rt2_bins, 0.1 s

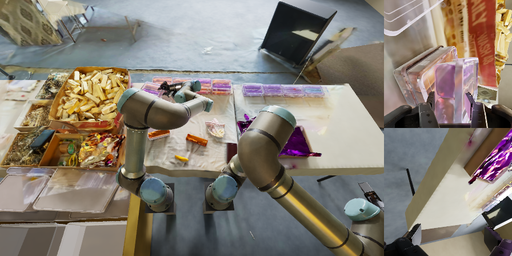R -56 -745 313, 62 -48 -62, 78 50 39, 87. L 696 185 140, 35 79 -50, 20 46 87, 46. Camera -161 1 1050, 51 -3 -86, -3 -100 1

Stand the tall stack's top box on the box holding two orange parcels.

0 128 128 128 128 128 128 1 131 128 131 125 129 120 231
